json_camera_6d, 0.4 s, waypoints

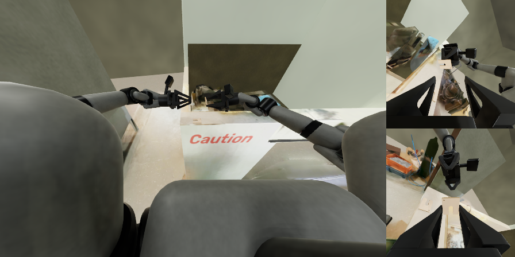R 75 -130 527, -97 6 24, -3 -99 14, 34. L -20 -131 507, 100 -1 4, 4 2 -100, 63. Base. Camera 388, 1 -69 -73
{"right": {"position": [0.075, -0.130, 0.527], "rotation": [-0.242, -0.125, -0.962, -0.029, -0.990, 0.136], "gripper": 0.034}, "left": {"position": [-0.020, -0.131, 0.507], "rotation": [-0.007, -1.000, -0.018, 0.035, 0.018, -0.999], "gripper": 0.063}, "base": [0.000, 0.000, 0.000]}

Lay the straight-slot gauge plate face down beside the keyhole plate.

{"right": {"position": [0.054, -0.130, 0.519], "rotation": [-0.106, -0.053, -0.993, -0.029, -0.998, 0.056], "gripper": 0.028}, "left": {"position": [-0.011, -0.132, 0.507], "rotation": [-0.006, -1.000, -0.017, 0.035, 0.017, -0.999], "gripper": 0.063}, "base": [0.000, 0.000, 0.000]}
